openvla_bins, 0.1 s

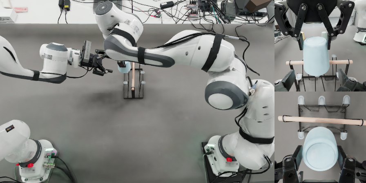R -75 -166 892, 12 37 92, 4 93 -37, 60. L -136 -150 916, 93 13 33, 3 91 -41, 85. Camera 1029, 2 -40 -92

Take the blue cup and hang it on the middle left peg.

128 128 128 129 128 127 61 128 128 128 128 129 128 255
